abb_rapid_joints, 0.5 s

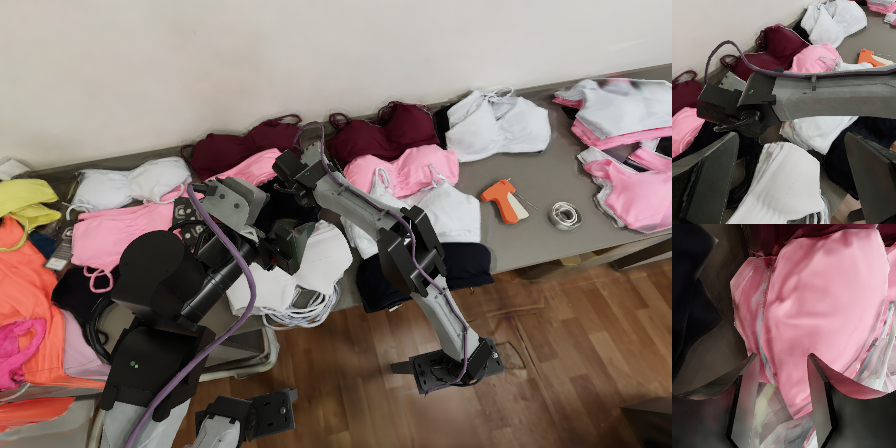R joints 32 138 121 -56 47 16, 480 -92 73, 54 -52 -66, -5 -81 59, 39. L joints -23 58 69 -18 24 2, 282 58 382, 68 -73 -11, -73 -68 1, 86. Camera 51 31 802, 42 -10 -90, -22 -97 0
T_ROB_R: MoveAbsJ [31.7,138.3,120.8,-56.1,46.6,16.5], vmax, fine, tool0;
T_ROB_R: g_MoveTo 38.6;
T_ROB_L: MoveAbsJ [-23.3,58.3,69.1,-18.0,23.6,2.2], vmax, fine, tool0;
T_ROB_L: g_MoveTo 85.8;

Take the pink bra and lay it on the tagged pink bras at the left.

T_ROB_R: MoveAbsJ [30.7,137.8,116.9,-52.2,44.1,15.4], vmax, fine, tool0;
T_ROB_R: g_MoveTo 0.0;
T_ROB_L: g_MoveTo 87.0;
